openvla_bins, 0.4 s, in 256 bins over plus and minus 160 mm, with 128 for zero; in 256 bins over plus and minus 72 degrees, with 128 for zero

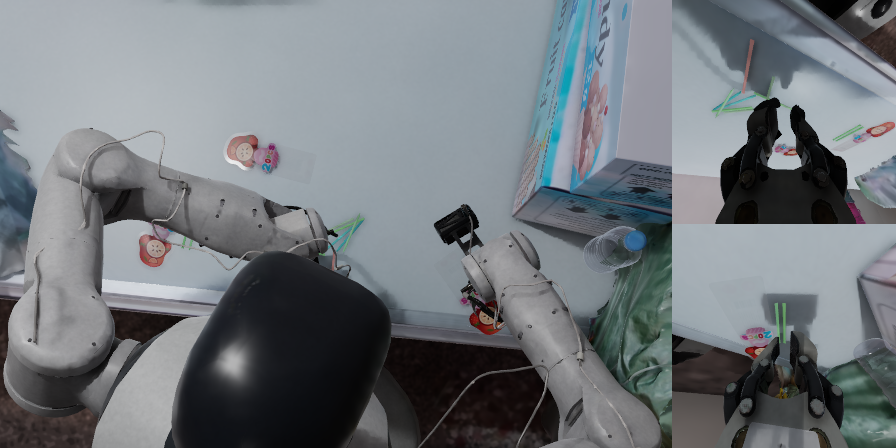R 274 87 1705, 10 9 99, 85 -53 -4, 14. L -69 60 1695, 0 16 99, -94 34 -6, 14. Camera 1737, 0 -15 -99

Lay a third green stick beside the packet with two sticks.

128 126 121 128 128 128 30 147 135 139 128 133 159 29
